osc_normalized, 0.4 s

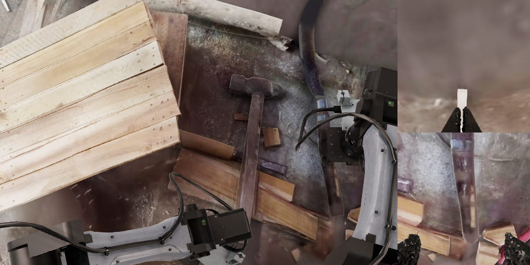R 322 -260 130, -3 1 -100, 17 -99 -1, 70. L 113 2 13, 0 2 -100, -92 38 1, 4. Camera 62 -19 1049, 27 5 -96, 18 -98 0

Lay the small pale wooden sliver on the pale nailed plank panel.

[0.000, 0.000, 0.000, 0.000, 0.000, 0.000, -0.49, 0.001, 0.135, 0.479, -0.100, -0.014, 0.137, 1.00]
